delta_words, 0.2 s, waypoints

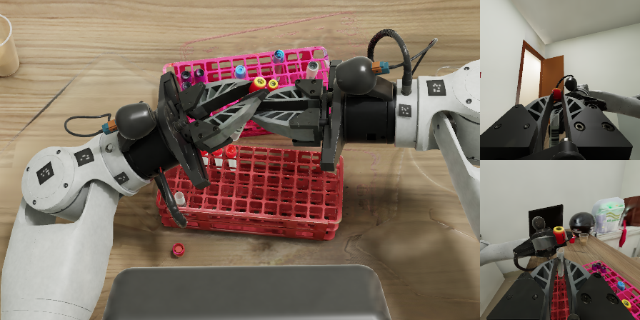R 3 641 388, -98 17 12, 15 14 98, 11. L 10 598 391, 87 -41 28, 31 0 -95, 15. Camera 859, -1 89 45, 100 1 0

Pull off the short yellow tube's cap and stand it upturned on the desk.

R left 6 down 9 near 8 cw 2 tipright 1 close 11 L left 26 down 3 away 10 tipaway 4 ccw 4 tipleft 5 close 15
